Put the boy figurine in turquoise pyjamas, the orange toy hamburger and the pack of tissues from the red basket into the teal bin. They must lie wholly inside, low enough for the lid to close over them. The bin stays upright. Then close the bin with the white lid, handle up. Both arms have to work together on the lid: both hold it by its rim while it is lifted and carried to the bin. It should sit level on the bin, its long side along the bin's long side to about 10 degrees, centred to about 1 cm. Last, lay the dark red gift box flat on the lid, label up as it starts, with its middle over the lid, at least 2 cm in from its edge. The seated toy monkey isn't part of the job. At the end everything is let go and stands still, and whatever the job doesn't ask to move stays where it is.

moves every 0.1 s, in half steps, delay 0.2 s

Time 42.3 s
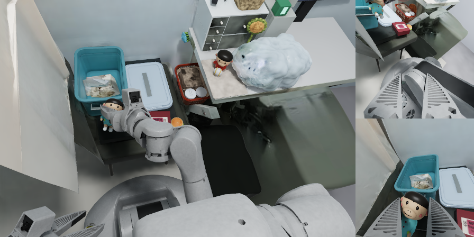C562 R469695362457568560590524537068e542666248 L466690265555573541581466452061e422576164

R493498529e509508529 L511504505
R493500529e509508531 L512502503500498498500
R499500537502504499500 L514500503
R495498534 L509500506e490498508
R494500533 L509500506500500498500e487498509
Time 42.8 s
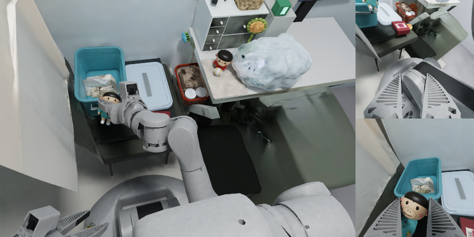C562 R466694369456567560589525537068e542667256 L468691266555572541581465453061e421578165

R495498536502502500500 L512500503
R495498536e507504531 L509502504
R502500525e511506523 L507502504
R500504525 L507500504500498498500
R495506528500504500500 L507502504
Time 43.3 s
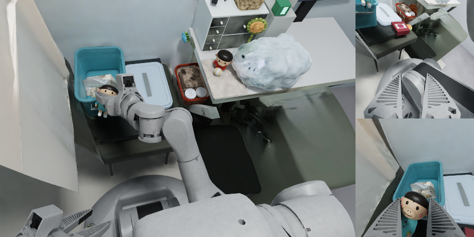C562 R463693375456566561589525537068e541667262 L470692267556572542581464453061e419578166

R490506531 L507502506
R490504532 L507500506500500498500
R492504533498504500500 L509500504
R493504535 L509502504
R491502535499506498500 L507504504500498498500e489498510
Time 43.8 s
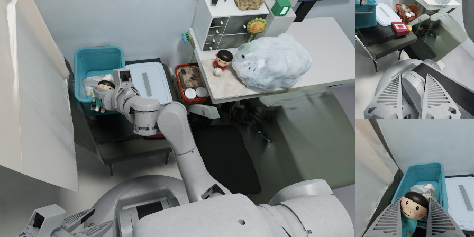C562 R460695380457567561590525536068e540666267 L471693267556571542581464454061e418579166

R497502528 L508502502e490496508
R495502528e504498526 L508500500
R496504532e507498531 L508502502499498498500
R492504533 L511502505
R488504530 L509502504
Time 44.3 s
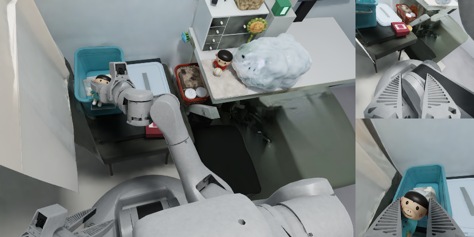C562 R457695387459568561591525533068e537664272 L472693268556571543581463455061e417579167

R488504530 L509502504
R492504533500502498500 L510502502501500496500
R493502535 L512500503
R495500528 L505500505
R497506528501502496500 L504502507500498500500
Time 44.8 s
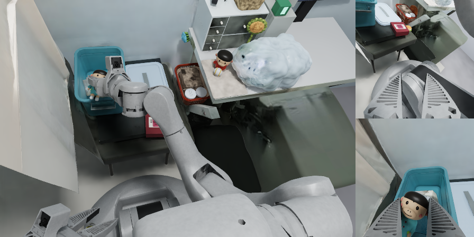C562 R453696393459568561591524534068e535662279 L474694268557570543581461456061e416580168

R496514530500502494500 L506502508e489498510
R494514532500500494500 L511500505e487498511
R492512531499498496500e500488539 L512500503
R494512532499498496500e502486540 L511500505501500496500
R495514530500498494500 L513500505
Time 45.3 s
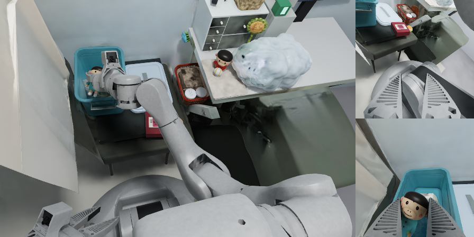C562 R451699398461570560591522534068e533659285 L475695269556570544582462457061e414581169

R492512523 L509500506
R494516515497498495500 L506500508500498498500
R499526510496498493500 L508500508
R500528508494498492500 L508500508
R502530507494498492500 L507502506e489498512
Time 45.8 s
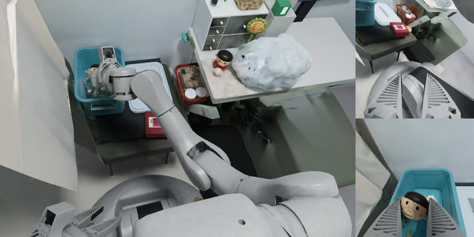C562 R449704402463573557592518536068e532656291 L477696270557569545582460458061e413582170

R502528507495500495500 L509502504500498500500e489496512
R502530507495500495500 L510502502
R502530509495498495500e501486527 L512500501
R502520509497498495500e506488526 L512498503
R504520509497502495500 L511498507501500496500
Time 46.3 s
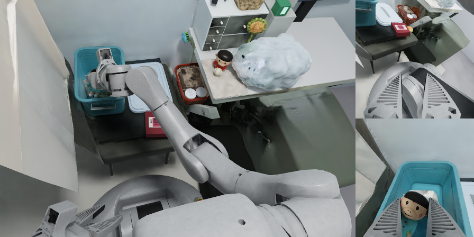C562 R448711402466578552592515537068e530652295 L478697271556570545582461459061e411583172

R504526507495504495500 L511498507
R500530502495504495500 L508498508
R500528502495504495500 L508498508500498498500
R500528502495502495500 L508500508
R501526504497502495500 L509500506e489498512
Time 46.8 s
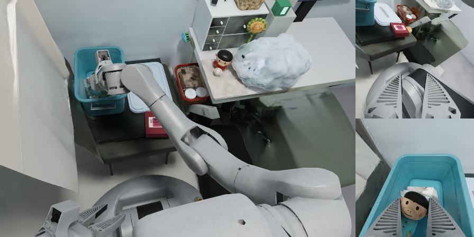C562 R448718402470582549593513534068e529649299 L479697272556569546582460459061e410584173

R500526506497502495500 L509502504e488496514
R501520504 L508502502500498498500
R501516504499502498500e501494511 L504500501
R501518504
R508520510501504496500
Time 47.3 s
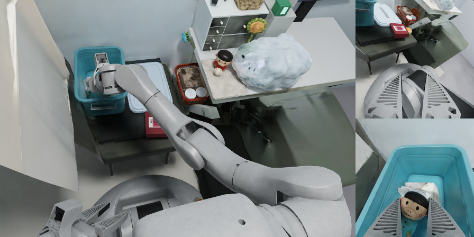C562 R447724402473584547594512533068e527645301 L481698273557568547582459460061e409585174

R504518507
R501514504
R501512504500502498500 Le494494509
R503512505 Le494492509
R501510504e503494511 L504500499
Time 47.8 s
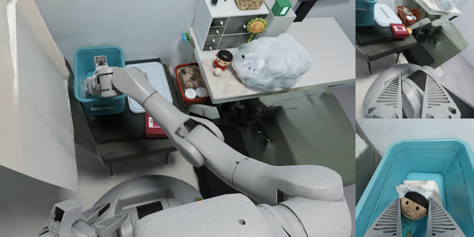C562 R448728402475585547594511531068e526644302 L480698273556568547582460460061e409585174

R503508505e505496512
R510508511
R506510508
R503510505
R503508505
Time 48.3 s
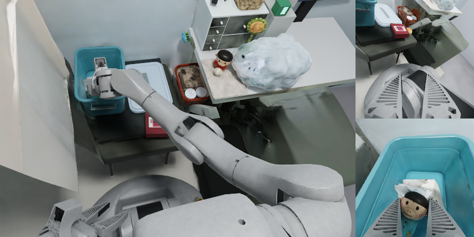C562 R447730403475585547595510531068e526643302 L481698273557568547582459460061e408584175

R503506505
R503506505
R501504504e505496512
R501504504e505496512
R511504513
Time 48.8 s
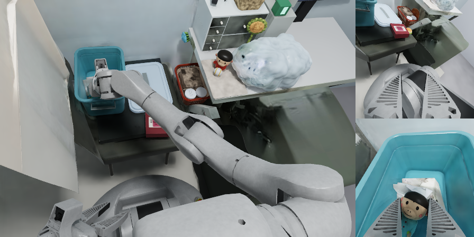C562 R446732402475585547594511532068e526643303 L481698273557568547582459460061e408584175

R508506508
R503508505
R501506502
R501504502
R501506504
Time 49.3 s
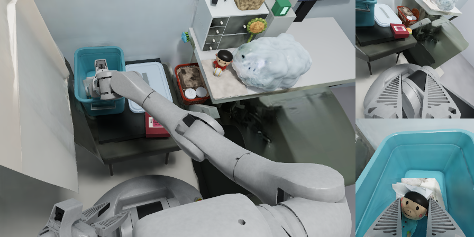C562 R447733403476585547595510531068e527643304 L481698273557568547582459460061e408584175

R501508504e501494511
R503504505
R509502506
R507502504
hold
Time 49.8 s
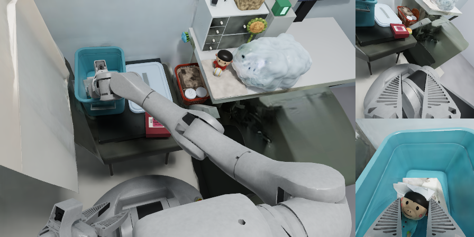C562 R447734403476585547595510531068e527643304 L481698273557568547582459460061e408584175

hold
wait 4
R500502500498502500516e494492500
R500502500498502500516e494492500
R498498501500500500511
hold
